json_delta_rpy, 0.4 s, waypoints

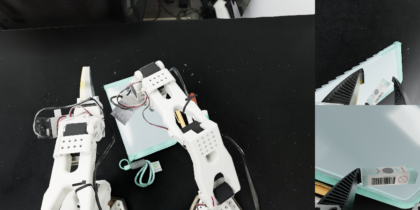R 241 31 27, 7 4 -100, 62 78 7, 68. L 200 132 70, 56 2 -83, 82 10 56, 114. Camera -17 13 532, 45 -2 -89, -1 -100 1

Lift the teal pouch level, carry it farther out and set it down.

{"right": {"position": {"x": 9.4, "y": -9.6, "z": 28.2}, "rotation": {"roll": 2.1, "pitch": -4.6, "yaw": 2.0}}, "left": {"position": {"x": 0.8, "y": -4.0, "z": -10.9}, "rotation": {"roll": 0.0, "pitch": 0.4, "yaw": 0.1}}}
